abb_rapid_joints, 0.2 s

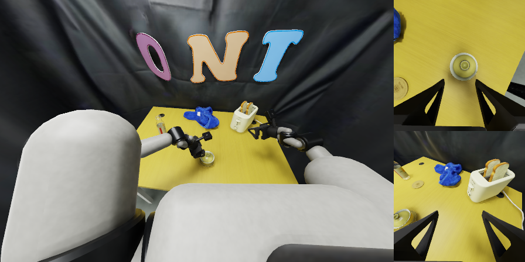R joints 21 54 23 -132 45 38 -18, 526 -281 232, 78 36 -50, 42 -91 0, 89. L joints -26 48 -54 -120 18 49 -24, 433 37 130, 19 -48 -86, -94 -34 -1, 64. Torso joints 700. Base. Camera 62 61 679, 70 0 -72, 1 -100 0
T_ROB_R: MoveAbsJ [21.5,54.0,22.7,-132.4,44.6,38.0,-17.7], vmax, fine, tool0;
T_ROB_R: g_MoveTo 89.4;
T_ROB_L: MoveAbsJ [-25.8,47.5,-53.9,-119.7,18.3,48.6,-23.6], vmax, fine, tool0;
T_ROB_L: g_MoveTo 63.8;
Set_torso [700.2];
Set_base [0.0,0.0,0.0];

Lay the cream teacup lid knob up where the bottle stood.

T_ROB_L: MoveAbsJ [-26.2,46.7,-54.6,-119.7,18.0,49.5,-23.6], vmax, fine, tool0;
T_ROB_L: g_MoveTo 64.2;
